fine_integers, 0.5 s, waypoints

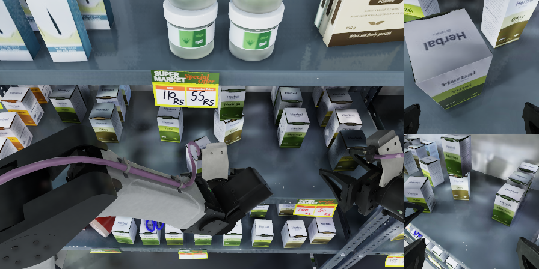R 245 -224 190, 78 54 -32, 57 -82 -1, 78. L 292 16 71, 83 5 -56, 8 -100 4, 85. Camera -82 34 672, 63 1 -77, 1 -100 0
24469,-22377,18974,-21960,-6785,-15769,7811,29205,1632,7114,-27674,-1406,-14670,8536

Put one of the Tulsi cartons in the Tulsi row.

24459,-22360,18978,-21960,-6785,-15768,7854,29144,2505,7479,-26989,-1351,-14769,8642
